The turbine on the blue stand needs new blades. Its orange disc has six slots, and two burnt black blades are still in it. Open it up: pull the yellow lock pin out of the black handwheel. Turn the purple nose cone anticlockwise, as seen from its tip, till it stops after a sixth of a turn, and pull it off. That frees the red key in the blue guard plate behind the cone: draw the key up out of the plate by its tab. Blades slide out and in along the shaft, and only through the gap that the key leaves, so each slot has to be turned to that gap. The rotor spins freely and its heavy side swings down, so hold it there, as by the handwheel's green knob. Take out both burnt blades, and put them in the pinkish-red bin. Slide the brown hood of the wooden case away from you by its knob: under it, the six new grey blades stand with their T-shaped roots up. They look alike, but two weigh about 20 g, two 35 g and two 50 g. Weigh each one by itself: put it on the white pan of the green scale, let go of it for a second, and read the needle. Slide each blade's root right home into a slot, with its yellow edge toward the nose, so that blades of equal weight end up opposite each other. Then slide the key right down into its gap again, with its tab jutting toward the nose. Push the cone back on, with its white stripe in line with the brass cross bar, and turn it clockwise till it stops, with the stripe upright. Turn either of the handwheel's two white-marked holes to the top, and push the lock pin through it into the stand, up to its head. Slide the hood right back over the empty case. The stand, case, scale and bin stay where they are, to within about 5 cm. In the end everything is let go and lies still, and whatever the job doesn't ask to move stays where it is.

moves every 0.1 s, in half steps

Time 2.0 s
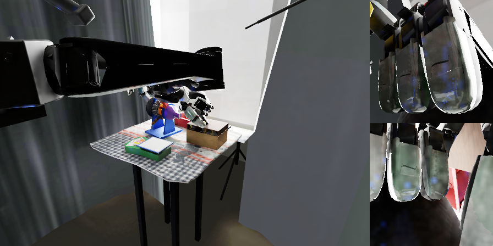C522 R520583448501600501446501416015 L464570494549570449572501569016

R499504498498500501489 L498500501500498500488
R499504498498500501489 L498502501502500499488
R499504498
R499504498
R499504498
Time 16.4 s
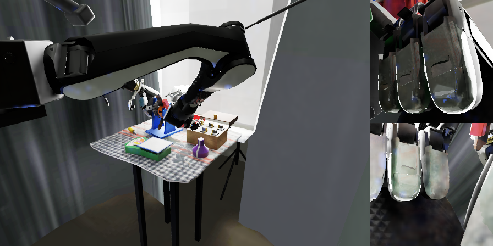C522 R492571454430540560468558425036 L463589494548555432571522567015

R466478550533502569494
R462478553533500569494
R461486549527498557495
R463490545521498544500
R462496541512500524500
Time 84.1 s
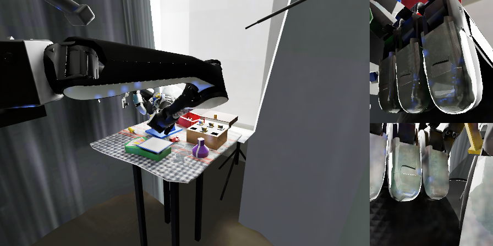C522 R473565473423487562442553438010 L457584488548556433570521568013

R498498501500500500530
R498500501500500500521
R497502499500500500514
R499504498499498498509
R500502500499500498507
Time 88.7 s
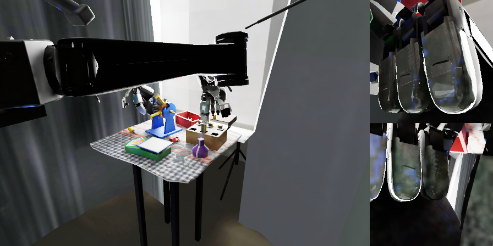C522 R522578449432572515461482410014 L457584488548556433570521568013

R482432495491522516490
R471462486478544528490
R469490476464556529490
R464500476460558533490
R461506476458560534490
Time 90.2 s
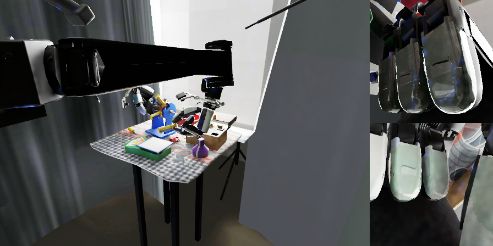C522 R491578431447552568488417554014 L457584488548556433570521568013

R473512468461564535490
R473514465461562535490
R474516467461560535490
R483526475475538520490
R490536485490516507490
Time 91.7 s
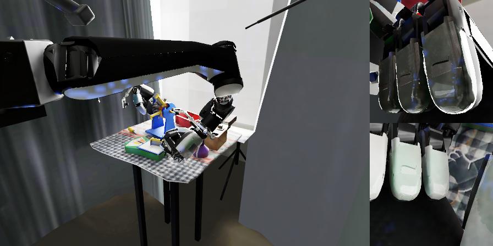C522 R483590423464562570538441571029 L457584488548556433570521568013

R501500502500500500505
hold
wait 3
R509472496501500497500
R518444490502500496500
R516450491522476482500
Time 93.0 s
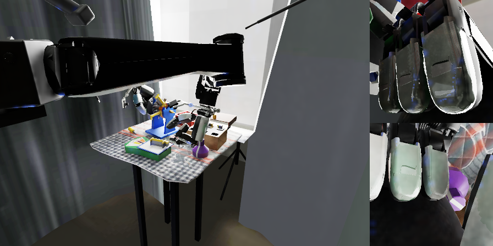C522 R488582422450553569476415547029 L457584488548556433570521568013

R494492509535436459500
R490492507533434460500
R490492507530434460500
R489494505529432458500
R489494505526432457500
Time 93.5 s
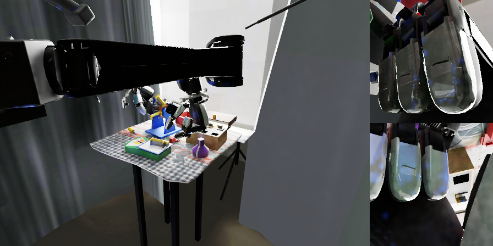C522 R490581424437559550431428498029 L457584488548556433570521568013

R488496504524432457500
R490498502523432455500
R490500500520432455500
R487498499517432454500
R487500499516432453500
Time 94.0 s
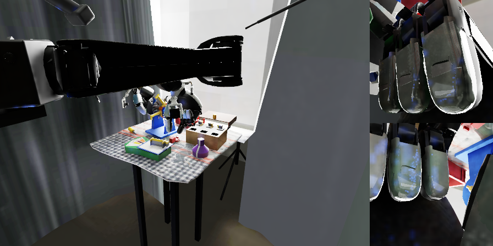C522 R491580426444579527424466444029 L457584488548556433570521568013

R487500499513432452500
R489502498512434450500
R489504498510438452500
R489504495507440451500
R488506494503464473500
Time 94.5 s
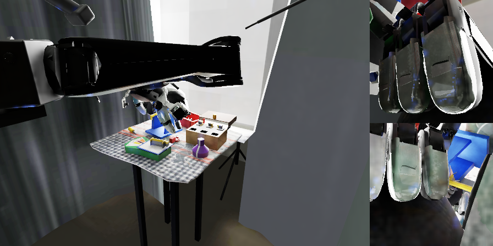C522 R492579427472595514453499412029 L457584488548556433570521568013

R487506492498486494500
R495502496
hold
hold
hold
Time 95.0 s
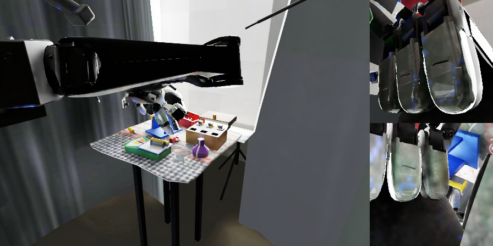C522 R491580426474596512459500409029 L457584488548556433570521568013

R470516502 L507512510
R443530505500498500500 L515524519499500498492
R422542507498494501500 L520524522
R420546507497492502500 L521516520
R447544505497494499500 L517510517
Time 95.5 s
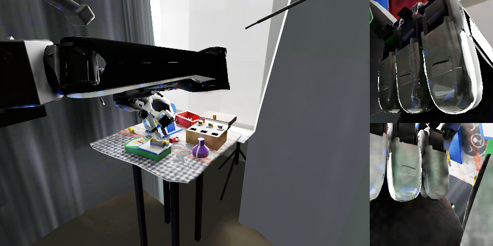C522 R478587427473596511461500408029 L460589492548556433571520568013

R472540502 L515506514
R490538500 L512502511
R499538498 L508500509
R500524500498500501469 L505498504
R499512498498500501469
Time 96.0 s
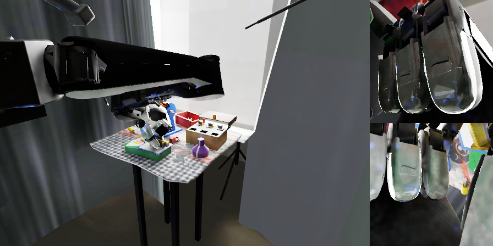C522 R477595427474596510461499408015 L462589495548556433570520568013

R498502501500500500483
R498500501500500500494
R498500501500500500494
R498500501500500500494
R501472504
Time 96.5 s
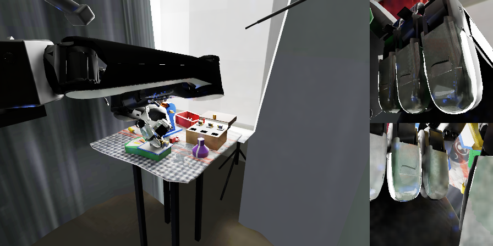C522 R476595427473596509461498408010 L462589495549556433570520568013

R503444505
R507438527523498518494
R516446540544498535494
R528454544551496542494
R535458544550496544494
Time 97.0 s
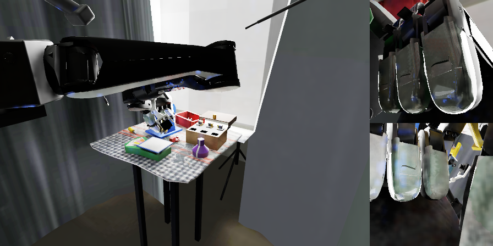C522 R475582437448578535462516409010 L462589495548556433570521568013

R538460544551496542494
R541462545551496542494
R540468548549496539494
R540472550549498539494
R538474554552498540494
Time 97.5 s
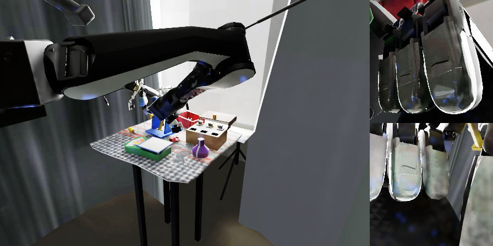C522 R479570450421524557454539420010 L462589495548556433570521568013

R534474557552498540494
R528474558552500540494
R523472562553500541494
R504486551535500527494
R487500541516500509494
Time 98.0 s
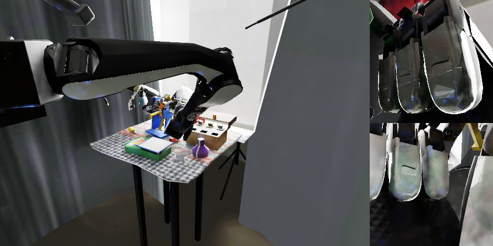C522 R484564463421477556441550437010 L462589495548556433570521568013

R483502521505500504494
R490498510
R497496502
R501494502
R503494501
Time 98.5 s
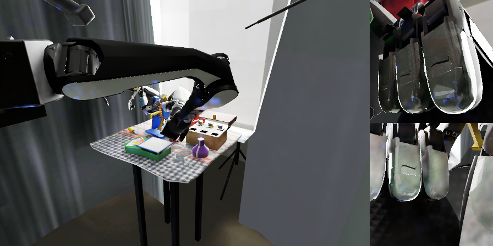C522 R481564465420475555441549436010 L462589495548556433570521568013

hold
hold
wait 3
R496498505497500499494
R494496512494502499494
R491496511
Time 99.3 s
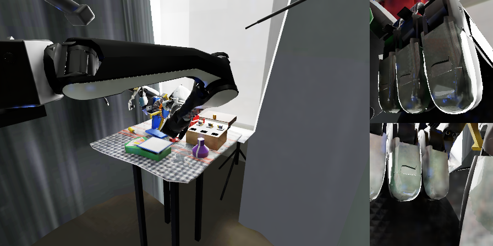C522 R481564466421476557440549437010 L462589495548556433570521568013

R487498509497498502494
R487502509
R488502508
R488506508
R487508509
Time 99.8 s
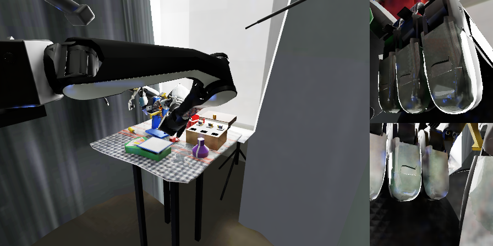C522 R479563468421476557440548436010 L462589495548556433570521568012

R490508507
R488506508
R490504510
R488502511
R488502511
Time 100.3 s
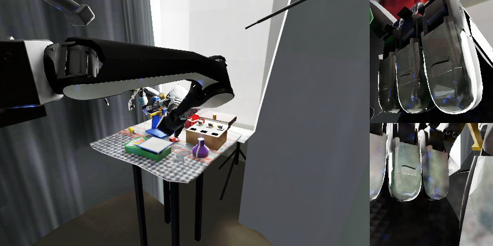C522 R478564470421476557440548436010 L462589495548556433570521568012

R485502510
R485502510
R488500508
R488498508
R490500510
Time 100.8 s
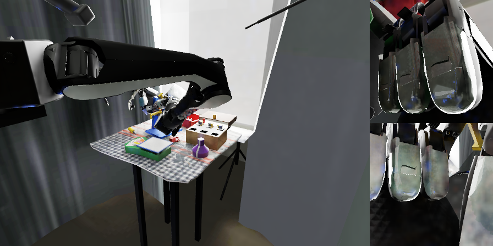C522 R475564472421477557440548436010 L462589495548556433570521568012

R490498510
R490498510
R488500511
R490500510
R493500505
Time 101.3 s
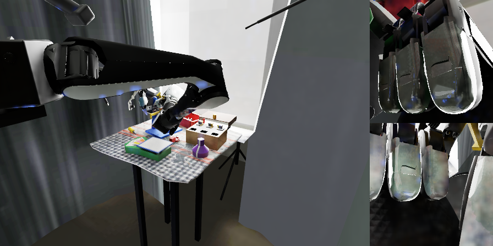C522 R473564474421477557440548436010 L462589495548556433570521568012

hold
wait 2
R498500501500500500530
R498500501500500500530
R498500501500500500522
R499502498500500500514
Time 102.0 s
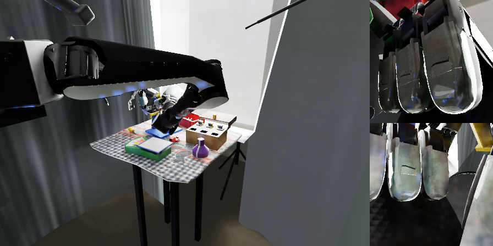C522 R473564474421476557440548436026 L462589495548556433570521568012

R500502500500500500509
R500502500500500500507
R500502500499500498506
R499500498499500498505
hold
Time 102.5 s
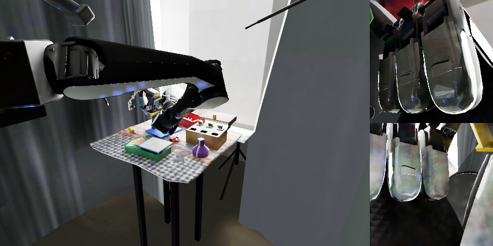C522 R473564474421477557440548436030 L462589495548556433570521568012

R521500481
R543500463
R562508467482514491500
R570516478461528483500
R561512487448528480500
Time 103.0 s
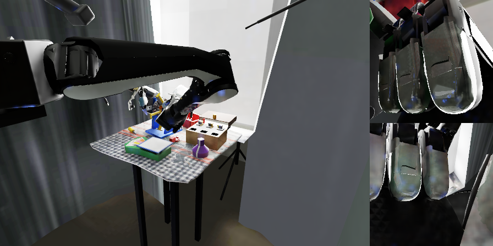C522 R485568469428495569435541436030 L462589495548556433570521568012

R552510491441524478500
R550512495441516478496
R548512499443508481500
R550514502445498484500
R556514507449494486500
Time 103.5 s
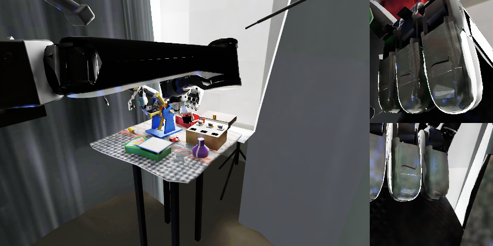C522 R498575467439548563436517425030 L462589495548556433570521568012

R562514508454490490500
R566516510458486492500
R563520510465480495500
R563524510473478497500
R557528509484480499495
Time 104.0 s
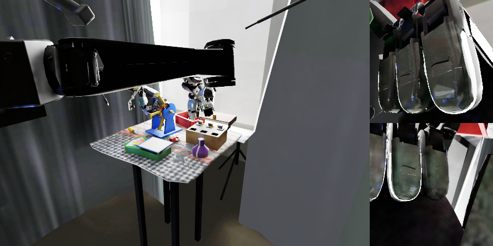C522 R514581466437571531451494413030 L462589495548556433570521568012

R550532509492484498495
R528540505497492499500
R509544503
R498530501500498500476
R496518498497498499476
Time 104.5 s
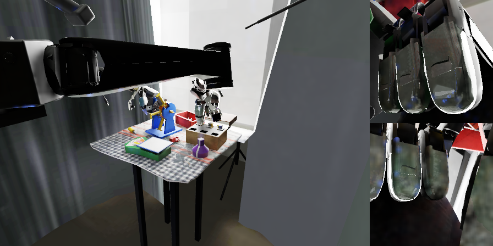C522 R519588468435571527455493411015 L462589495548556433570521568012

R496510498497500499488
R496508498497500499490
R496508498497498499490
R496508498498498501490
R496508498
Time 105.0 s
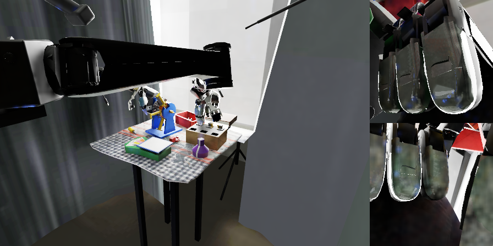C522 R519588468435571527455493411014 L462589495548556433570521568012

R496508498
R498508497
R498508497
R498508497
R498508497
R498508497
R498508497
R501472497499500498490
R502436496
R502410499
R504402502
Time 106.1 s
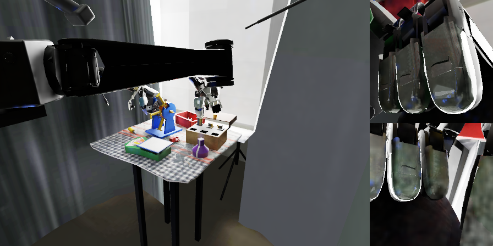C522 R518578467436572525456492410014 L462589495548556433570521568012

R500412493501510512490
R494422487499516520490
R481450469494528541490
R472472456491538557490
R471492444483544563490
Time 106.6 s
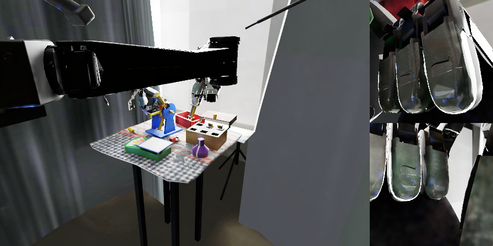C522 R512565461422550537444470423014 L462589495548556433570521568012

R476498441477544562490
R473500443473544560490
R470500443472544558490
R469502441468542556490
R470504438464542557490
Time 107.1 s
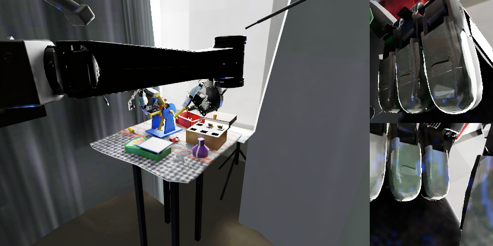C522 R502565448423519560449425458014 L462589495548556433570521568012

R468504440460542555490
R465504439457540554490
R462508441453536552490
R460512442452534550490
R466520448446534545490
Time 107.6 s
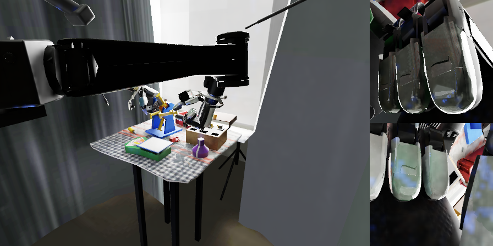C522 R492567435440514579485401507014 L462589495548556433570521568012

R471526452442534543490
R476532458439532538490
R481536465436532534490
R478540469436530534490
R478546472435530533490
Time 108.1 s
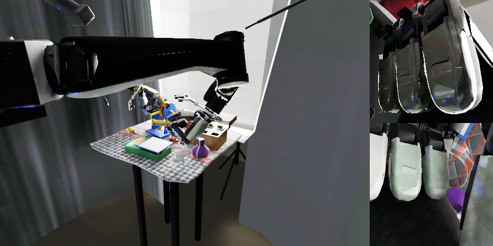C522 R486576426457542580526421556014 L462589495548556433570521568012

R480548475436528530490
R481546476438524530490
R488544486464514518490
R495546493489504505490
R497544499
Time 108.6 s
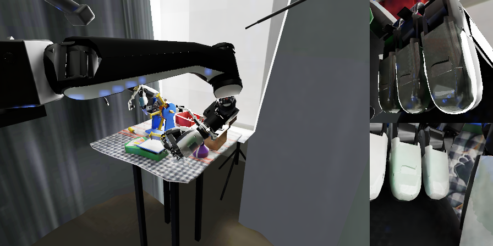C522 R483587422459561568545449573014 L462589495548556433570521568012

R498542504
R498526504501500502525
R501508504500500500525
R501498504502500499517
R501496504503500501512
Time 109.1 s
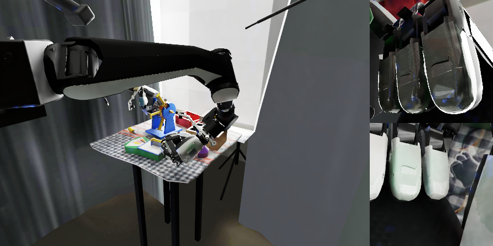C522 R483592422459561568545449573026 L462589495548556433570521568012

R502496503503502501508
R502496503502502499506
R501496502500500500506
R498498501501500502505
R501500502501500502505
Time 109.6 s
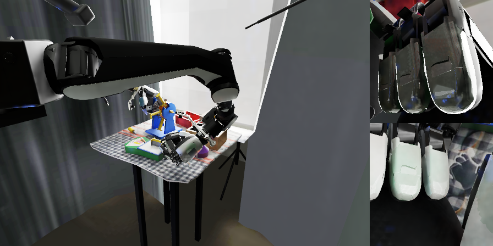C522 R483592422459561568545449573029 L462589495548556433570521568012

hold
hold
hold
hold
R509472492502500499500
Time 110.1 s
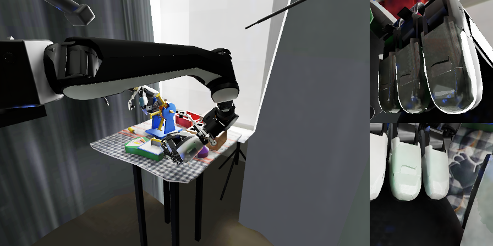C522 R483591422459561568545448573029 L462589495548556433570521568012

R516444484
R517448486518478480500
R516470491534456462500
R510484498542446456500
R501484502543442460500
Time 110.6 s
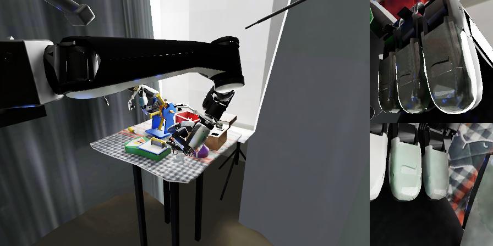C522 R487585419454557567507427568029 L462589495548556433570521568012

R500486500539440461500
R502486499538438459500
R502486499536436458500
R499488498535436459500
R495490496532434458500
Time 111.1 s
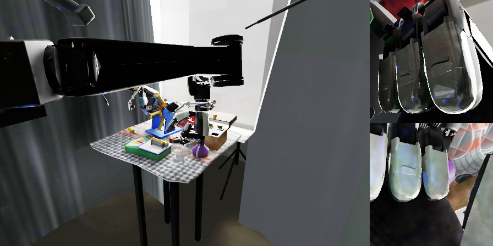C522 R490583419441559555448420531029 L462589495548556433570521568012

R495490493530434460500
R495490493529432458500
R495492493526434457500
R494494492524432457500
R495496489523432455500
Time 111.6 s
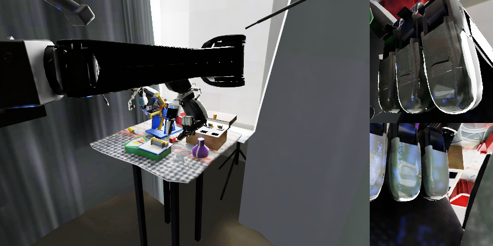C522 R492581418441573535419447475029 L462589495548556433570521568012

R495496489520432455500
R494496487519432453500
R494498487516432453500
R494498485513432452500
R494500485509436453500
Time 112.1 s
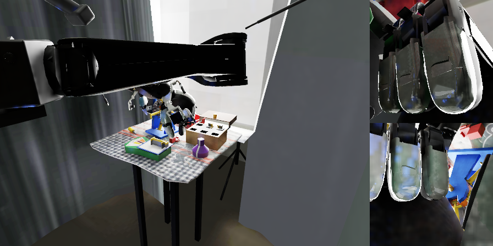C522 R494580417463591519435489425029 L462589495548556433570521568012

R496500483506440452500
R494502487503464473500
R492504488500486493500
R498502494
hold
